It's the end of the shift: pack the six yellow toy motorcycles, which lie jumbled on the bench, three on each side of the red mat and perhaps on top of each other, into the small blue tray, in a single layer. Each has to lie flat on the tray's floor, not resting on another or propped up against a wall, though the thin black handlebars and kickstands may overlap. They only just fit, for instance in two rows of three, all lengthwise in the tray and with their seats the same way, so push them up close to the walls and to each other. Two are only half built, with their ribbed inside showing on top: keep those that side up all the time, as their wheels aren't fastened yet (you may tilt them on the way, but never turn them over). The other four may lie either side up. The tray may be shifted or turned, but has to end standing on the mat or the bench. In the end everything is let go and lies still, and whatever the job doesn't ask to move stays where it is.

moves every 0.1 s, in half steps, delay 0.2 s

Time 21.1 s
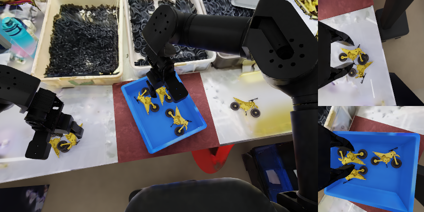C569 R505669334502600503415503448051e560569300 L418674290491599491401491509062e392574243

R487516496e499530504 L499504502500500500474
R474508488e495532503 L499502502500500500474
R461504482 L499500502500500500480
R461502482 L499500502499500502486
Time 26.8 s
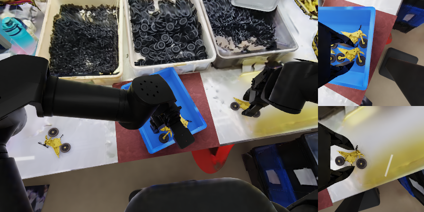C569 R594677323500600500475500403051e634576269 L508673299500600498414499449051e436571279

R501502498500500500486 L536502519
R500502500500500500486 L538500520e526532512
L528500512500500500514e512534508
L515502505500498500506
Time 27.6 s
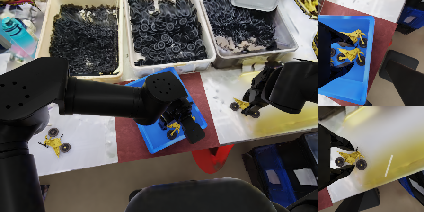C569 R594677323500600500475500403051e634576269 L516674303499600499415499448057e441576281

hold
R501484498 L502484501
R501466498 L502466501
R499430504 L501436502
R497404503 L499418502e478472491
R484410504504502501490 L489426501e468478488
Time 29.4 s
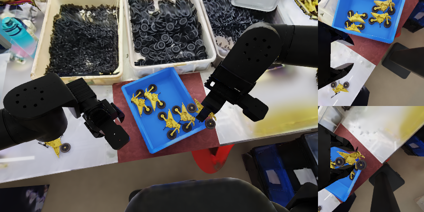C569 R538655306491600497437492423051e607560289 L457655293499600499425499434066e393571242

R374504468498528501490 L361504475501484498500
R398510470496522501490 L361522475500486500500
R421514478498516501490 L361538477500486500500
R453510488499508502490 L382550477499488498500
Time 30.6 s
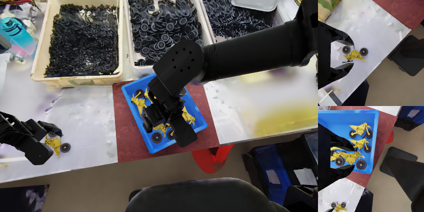C569 R501657296489599496417488446051e580557298 L403669283500600500437500422066e383586205

hold
R500510500498504501490 L501512498
R500520500496506505490 L501520498
R504538501496506507490 L499532498
R506548500494506507490 L498540499
R506554495495504503490 L499534496
R504552499 L499522496
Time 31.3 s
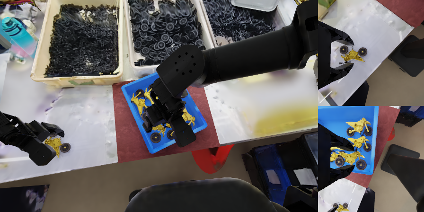C569 R500664297484598493415483450051e580561299 L403675283500600501437501422066e383586206

R502540499 L498510499498498499470
R501528498 L498504499498498499470
R500514500500500500514 L500500500500498500477
R502506501500500500505 L501502498500500500486
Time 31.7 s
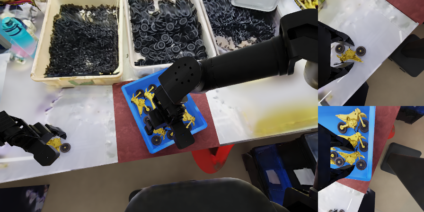C569 R500672297484598493415482451051e580566300 L403677283500600500437500422051e383586208

R502504501 L501502498500500500486
L501502498500500500486
hold
hold
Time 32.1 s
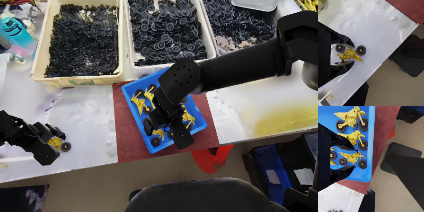C569 R500673297483598493415482451056e580566300 L403677283500600500437500422051e383586208

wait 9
R504480501 L501484498
R506460502 L501466498
R503408505 L501428504
R500368506 L502400507
R509368513 L512406516
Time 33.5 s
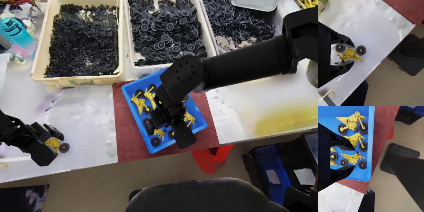C569 R503665296485599492414483451055e583562298 L403671281500600498438498422051e383586206

R519386514503504503500 L523424521504502499490
R552428522501512498539 L555454533503506497490
R579462530501516496540 L580476545506508495490
R611486535500524494530 L608490551506512495490
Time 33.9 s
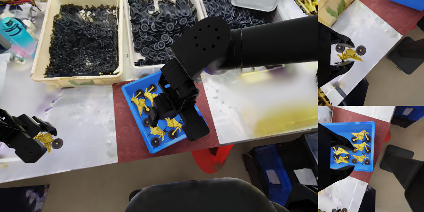C569 R509644299485599493412484455064e593552293 L408656286501600500437501422051e384584208

R626490538500528494513 L623496558504514495490
R632492540500528494500 L631498558502514494490
R632492541500528492500 L628498559504512495490
R631494543502528492500 L628498559506514495490
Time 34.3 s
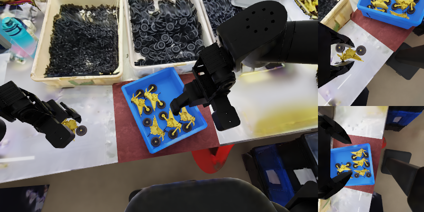C569 R535643307490599495405489472095e610553284 L433655298506600503431506428051e386577225

R632492548504528495500 L630498560504514495490
R632492548504530495500 L628498561504512495490e563466609
R632492548504530495500 L627498563506512493490e572474603
R620492544504528495500 L625498563506512495490
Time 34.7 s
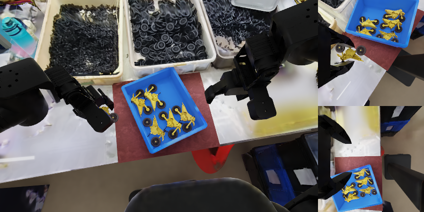C569 R564643316496600497400496492095e626558274 L460655311511599506425512435051e396571247

R610492543504526495500 L627498565506510495490
R576492531503518497500 L629498566506510493490
R550492521504512499500 L629498564506512493490
R521490513 L624498560504510495490
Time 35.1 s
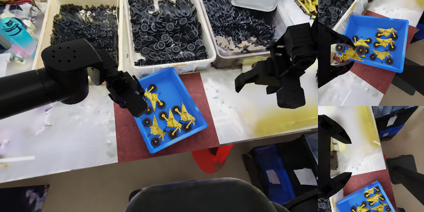C569 R587643323500600499400500510095e633563266 L486655324515598509420517442051e414569266

R504492507 L618500558504510495490
R496492505 L591506546504508495490
R496492505 L566510532504504495490
R496492505 L532506518
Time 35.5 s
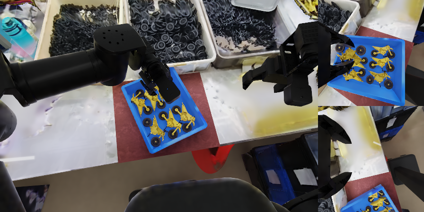C569 R590643324501600499401501512095e634564265 L510656335519598511417522449051e430572277

R496492505 L513502506
R497494503 L503498505
R498496501 L504496501
L504496501
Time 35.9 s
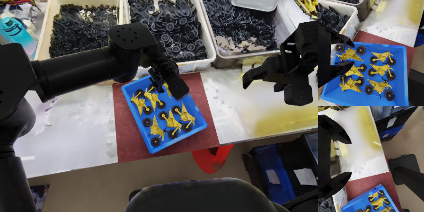C569 R590642325500600500401500512095e634564265 L513658337520597512417523449051e436574280

L504496501
L504496501
hold
hold
hold
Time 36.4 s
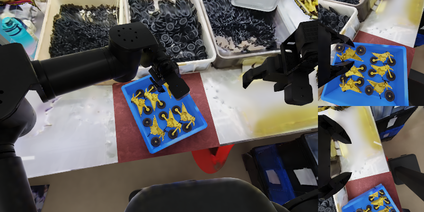C569 R589642325500600500401500512095e634564265 L514657337520597512417523449051e436574280

hold
L500510500
L498520499499502502490
L496538499
L496550499499502504490
L495556496
L499554498
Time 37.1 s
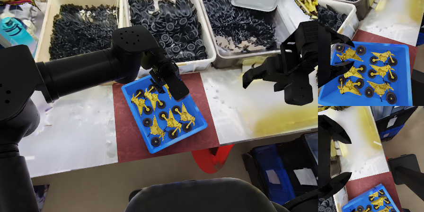C569 R589642325500600500401500512095e634564265 L514662337520597512416523450051e437576280

L496542499e501538502
L498530499e498534499
L501516498498498499514
L498506499500498500506
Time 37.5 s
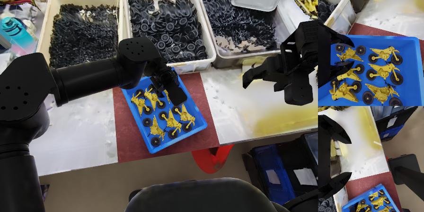C569 R589642325500600500401500512095e634564265 L514672337518598511416521451051e438582281

hold
hold
hold
hold
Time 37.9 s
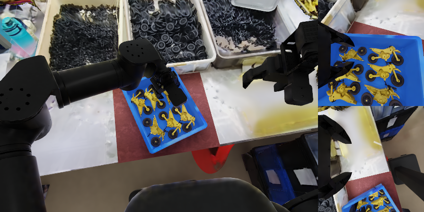C569 R589642325500600500401500512095e634564265 L513673337518598511416521450057e438583281

L498480499
L497462497
L494412498
L491374495
L492370498498502506500
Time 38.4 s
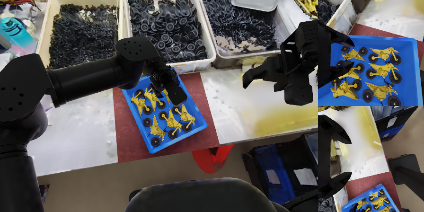C569 R589642325500600500401500512095e634564265 L512665336518598510416520450057e436579280

L490390491495502511500
L486434483490500518538
L481466480486500525538
L488490484490500518530
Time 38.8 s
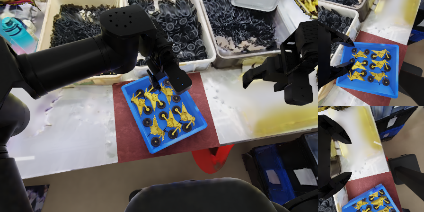C569 R589642325500600500401500512095e634564265 L509643333510599505414511450063e436569279

L493496494495500509514e509508505
L493500496496500505500e501512502
hold
hold
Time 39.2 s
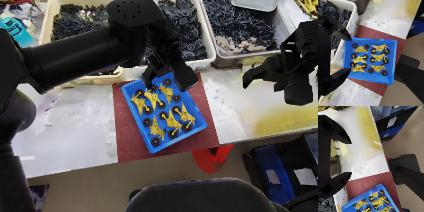C569 R589642325500600500401500512095e634564265 L507642331500600500414500450095e439567280

hold
hold
hold
hold
